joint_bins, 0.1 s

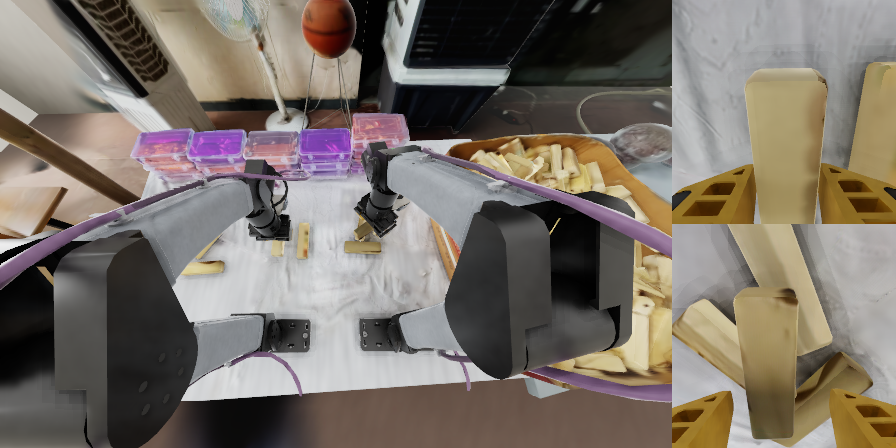R joints 11 97 64 -58 0 64, 279 -106 62, -1 -1 -100, -80 -60 2, 52. L joints 0 89 49 -48 0 0, 251 163 48, 5 0 -100, 0 -100 0, 30. Camera 54 1 554, 42 -1 -91, -1 -100 0

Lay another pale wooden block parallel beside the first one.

128 129 126 131 128 128 145 128 130 127 130 128 128 21
